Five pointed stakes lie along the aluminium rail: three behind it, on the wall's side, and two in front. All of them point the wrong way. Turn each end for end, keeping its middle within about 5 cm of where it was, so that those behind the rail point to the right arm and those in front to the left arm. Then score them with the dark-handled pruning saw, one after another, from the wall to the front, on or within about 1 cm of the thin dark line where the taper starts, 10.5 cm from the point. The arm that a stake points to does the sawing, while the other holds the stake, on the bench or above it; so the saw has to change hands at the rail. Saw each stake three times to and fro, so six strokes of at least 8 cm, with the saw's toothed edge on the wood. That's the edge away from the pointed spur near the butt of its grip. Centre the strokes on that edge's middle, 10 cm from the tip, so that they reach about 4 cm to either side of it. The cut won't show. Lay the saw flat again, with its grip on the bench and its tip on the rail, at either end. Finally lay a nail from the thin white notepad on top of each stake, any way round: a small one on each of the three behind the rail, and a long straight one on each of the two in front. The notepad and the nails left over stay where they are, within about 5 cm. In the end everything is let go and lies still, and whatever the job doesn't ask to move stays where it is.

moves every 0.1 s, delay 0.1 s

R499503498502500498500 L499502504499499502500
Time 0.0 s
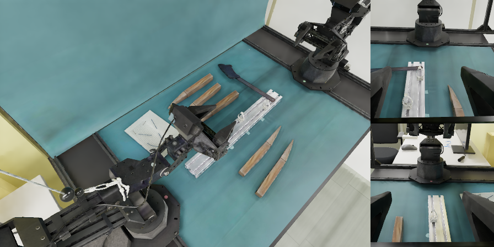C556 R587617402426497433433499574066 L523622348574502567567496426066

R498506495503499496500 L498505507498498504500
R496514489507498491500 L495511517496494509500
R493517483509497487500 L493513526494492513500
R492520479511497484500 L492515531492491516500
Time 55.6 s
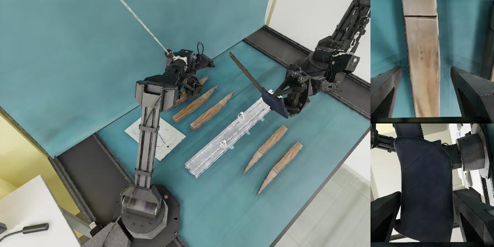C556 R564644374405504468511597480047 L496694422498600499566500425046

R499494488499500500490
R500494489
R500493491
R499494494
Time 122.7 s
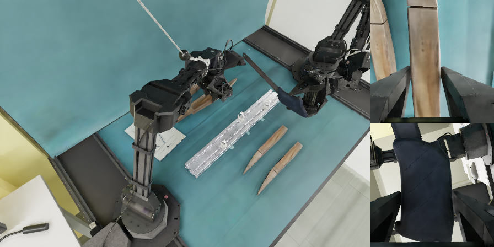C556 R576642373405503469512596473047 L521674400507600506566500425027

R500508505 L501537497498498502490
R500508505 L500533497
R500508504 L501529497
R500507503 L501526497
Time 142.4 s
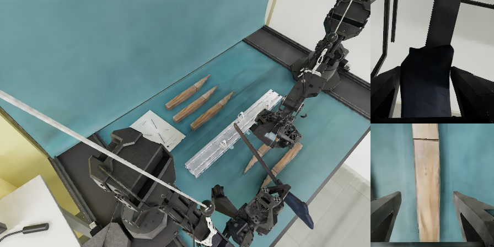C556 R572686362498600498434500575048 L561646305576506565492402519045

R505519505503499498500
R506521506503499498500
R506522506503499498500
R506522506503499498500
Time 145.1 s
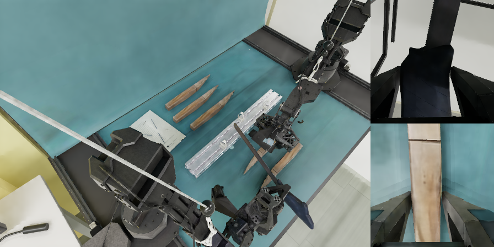C556 R574693364501600501433499575027 L561646305576506565492402519045

R497459496498500502490
R500457500497502503490 L504500503
R503455504497504503490 L508498506
R504459505497503503490 L508499506
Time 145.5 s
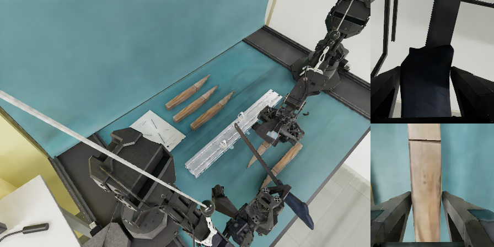C556 R575683365501600502434499575027 L561646305576506565492402519045

R509463510497504502490 L518497515
R513465515498505502490 L527495521
R513466514498505502490 L529493524
R513468514498505502490 L531493524
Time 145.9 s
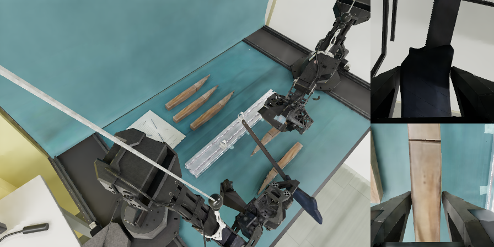C556 R578672369499600500438499578027 L568646309576507564492402519045

R513470515498505502490 L533493524
R513470515498505502490 L535493525
R510476512499504501490 L535492527
R508482508499503501490 L535492527
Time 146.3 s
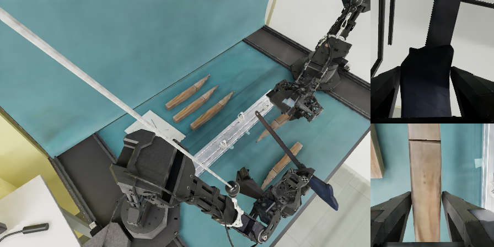C556 R583663374498600499442500582027 L579644316576507565493402520045

R506486506499503501490 L535491527500500500490
R504490504 L533494525
R501493502 L528496522
R500495500 L523497519
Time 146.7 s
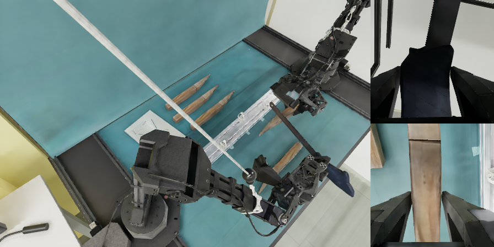C556 R584659376498600499445500583027 L591644324576509564494402520045

R500495500 L519496517
R500495500 L512495512
R500495500 L507498510
R500497500 L505501507
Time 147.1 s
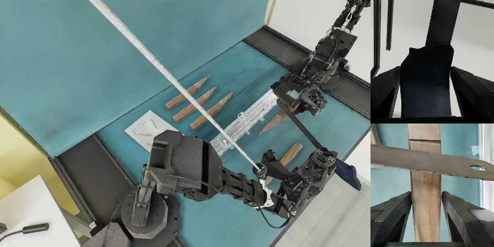C556 R585659376498600499445500583027 L597645328576509564495402520045

L504502507
L503501508
L503499509
L502499508
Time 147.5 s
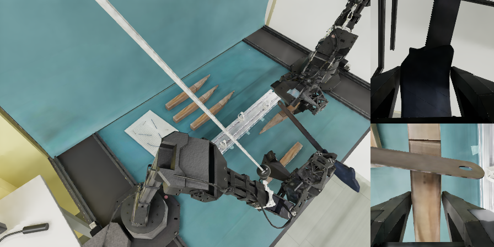C556 R585658376497600498445500584027 L598649328577510563496402520045

L501499507
L500497507
L500495507
L500494507
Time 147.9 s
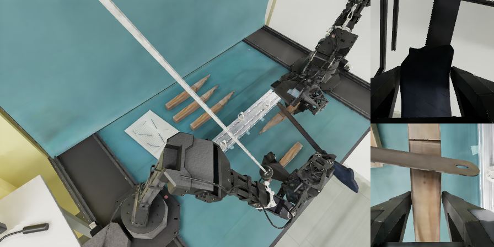C556 R585658376497600498445500584027 L599651328577509563495402520045

L499493507
L499493506
L499493506
L500493505
L500494503
L500495501
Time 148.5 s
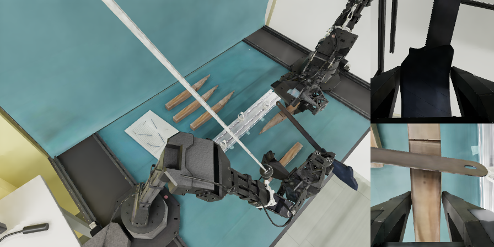C556 R585658376497600498445500584027 L598650330576509564494402520045

L500496500
L500497500
L500497500
L500498500
hold
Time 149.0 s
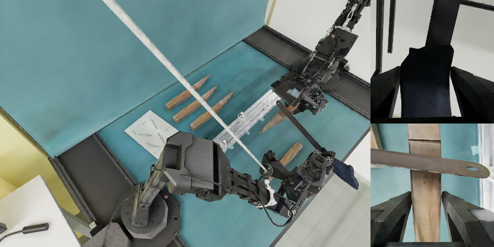C556 R585658376497600498445500584027 L598649330576508564493402520045

hold
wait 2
R500500500499500501490 L498503499499498501490
R500499500498500502490 L496507499499497501490
R500499500497500504490 L497510498
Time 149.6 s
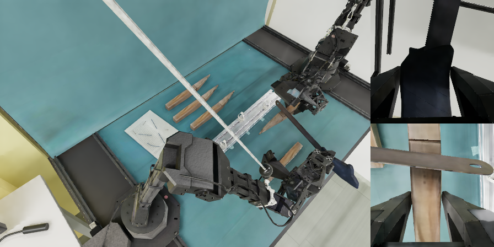C556 R585658376497600498445500584027 L598649331575508566493402521045

R500498500497500505490 L499514496
R501499499497499505490 L500517495
R501500499498499504490 L501518494
L498516502500500503490
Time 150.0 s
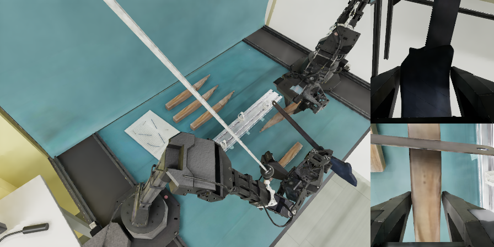C556 R584658376492600495445500584027 L597650331574507567491402520045

L496514510499498503490
L491514523499494503490
R500499499499500501490 L487514536499491503490
L485513542499490503490
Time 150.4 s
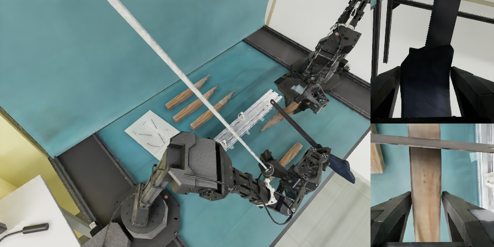C556 R584658376490599494445500583027 L596650335572507570490402519045

R501499499499500502490 L483513542499490503490
L482512541499491502490
L483512539499491502490
R499501501499500501490 L484512532499493503490
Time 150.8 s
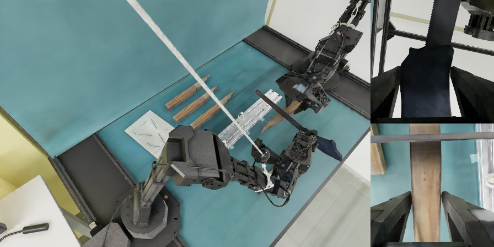C556 R585658376489599493445500583027 L591650350563507577488403518045

L486513526499494503490
L495513506499498503490
L503513489499502503490
R500500501499500501490 L510512472499506503490
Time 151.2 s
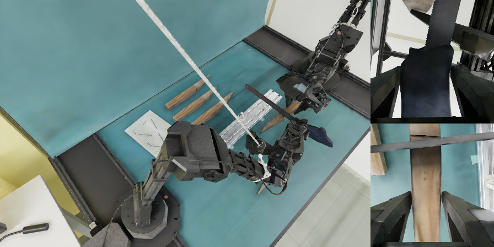C556 R585658376488599492445500583027 L588651358558507581486403518045

L516512460499509503490
L517512455499511503490
R500500500499501502490 L516511454500511503490
L514512454500511503490
